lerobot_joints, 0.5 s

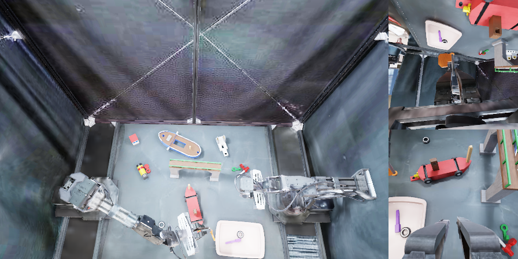R joints -1 -42 47 0 50 0, 0 -203 203, 0 57 -82, 100 0 0, 9. L joints -27 13 11 58 36 90, -144 -62 176, 18 -77 -61, 93 33 -13, 7. Camera -222 6 1251, 44 0 -90, 2 -100 1
{"right_j1.pos": -1.3, "right_j2.pos": -42.4, "right_j3.pos": 46.6, "right_j4.pos": 0.1, "right_j5.pos": 49.5, "right_j6.pos": 0.4, "right_grip.pos": 14, "left_j1.pos": -26.7, "left_j2.pos": 13.2, "left_j3.pos": 11.1, "left_j4.pos": 57.5, "left_j5.pos": 36.4, "left_j6.pos": 90.4, "left_grip.pos": 11}

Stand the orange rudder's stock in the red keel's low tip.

{"right_j1.pos": -1.3, "right_j2.pos": -42.4, "right_j3.pos": 46.6, "right_j4.pos": 0.1, "right_j5.pos": 49.5, "right_j6.pos": 0.4, "right_grip.pos": 14, "left_j1.pos": -27.7, "left_j2.pos": 16.3, "left_j3.pos": 18.4, "left_j4.pos": 65.2, "left_j5.pos": 31.3, "left_j6.pos": 86.6, "left_grip.pos": 0}
